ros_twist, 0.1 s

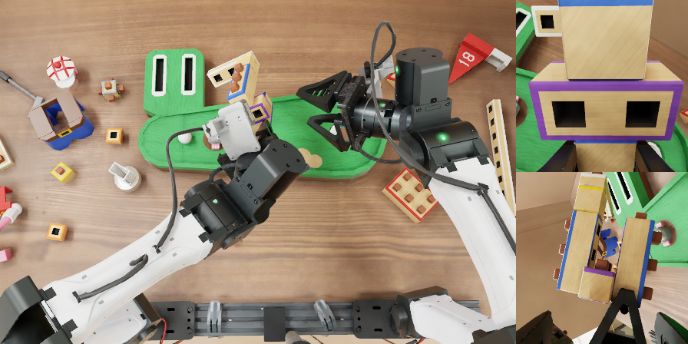R 330 -57 261, 37 80 -47, -37 -34 -87, 63. L 314 25 207, 84 -8 -53, 19 -88 43, 32. Camera 32 22 907, 28 1 -96, -1 -100 -1

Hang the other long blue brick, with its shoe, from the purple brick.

right_twist: {linear: {x: 0.000, y: 0.007, z: -0.002}, angular: {x: 0.21, y: 0.01, z: -0.23}}
right_gripper: {position: 0.064}
left_twist: {linear: {x: 0.010, y: 0.011, z: 0.022}, angular: {x: -0.68, y: 0.16, z: 0.17}}
left_gripper: {position: 0.018}
